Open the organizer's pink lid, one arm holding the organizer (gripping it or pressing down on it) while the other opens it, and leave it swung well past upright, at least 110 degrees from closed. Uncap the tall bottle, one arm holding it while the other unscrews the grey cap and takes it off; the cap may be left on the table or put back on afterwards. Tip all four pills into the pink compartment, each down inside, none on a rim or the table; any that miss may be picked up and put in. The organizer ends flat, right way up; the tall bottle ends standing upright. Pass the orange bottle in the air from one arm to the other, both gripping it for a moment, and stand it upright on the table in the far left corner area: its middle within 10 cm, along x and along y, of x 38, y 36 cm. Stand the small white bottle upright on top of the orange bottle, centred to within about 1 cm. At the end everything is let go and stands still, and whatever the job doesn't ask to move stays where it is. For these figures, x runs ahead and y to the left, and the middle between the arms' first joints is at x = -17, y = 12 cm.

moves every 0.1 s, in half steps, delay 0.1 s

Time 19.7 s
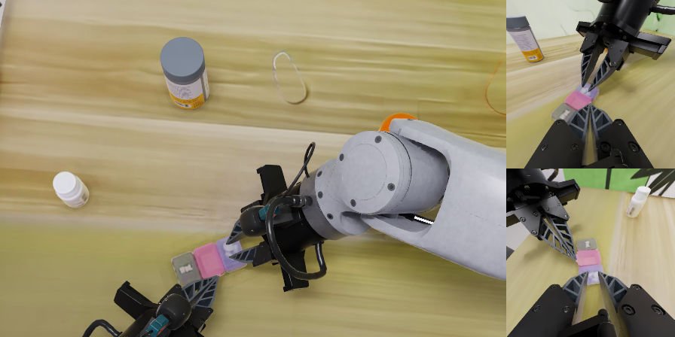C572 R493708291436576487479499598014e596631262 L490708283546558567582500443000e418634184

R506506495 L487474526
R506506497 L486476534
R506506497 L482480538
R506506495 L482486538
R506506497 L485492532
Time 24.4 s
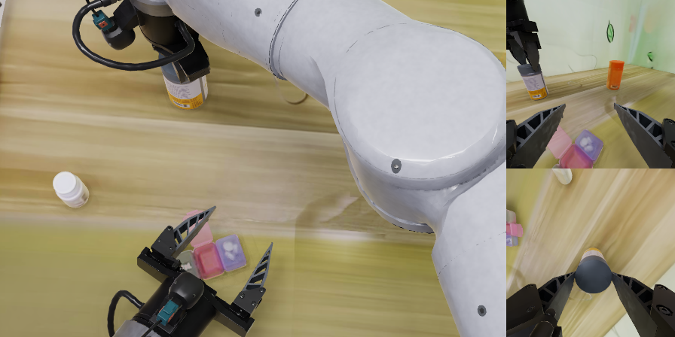C572 R478690345501600499454501589051e528605291 L498696296552526581584500446076e425641187

R502502500500500500460
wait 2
R502480500
R502458500
R502436498
R506426495
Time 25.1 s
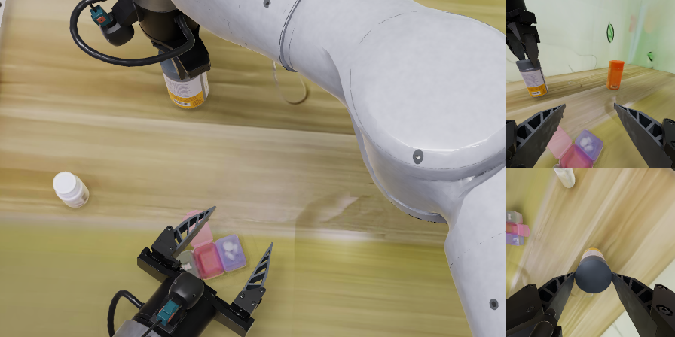C572 R479684344501600499454502589051e534601292 L498696296552526581584500446076e425641187

R525446471
R543470449e597448519
R563498420e614456511
R581508414
R580514404
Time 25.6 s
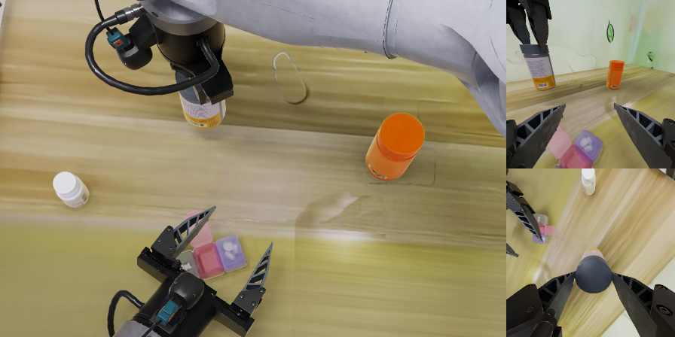C572 R487678331501600500454501589051e552592295 L498696296552526581584500446076e425641187

R576516403
R565514416500500502490
R554512427
R539510449
R526506465e527490491
